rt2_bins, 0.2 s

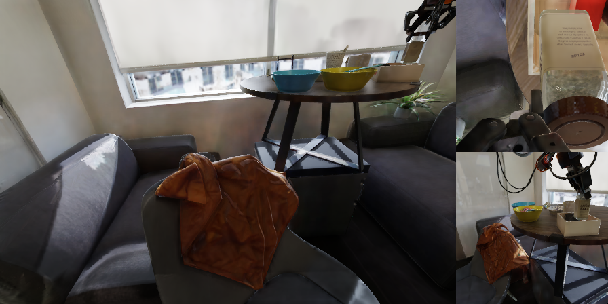R 515 -515 150, 27 -35 -90, 80 60 1, 43. Camera 178 525 147, 77 -42 -48, -51 -86 -6

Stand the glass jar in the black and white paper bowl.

0 145 143 149 127 128 139 247
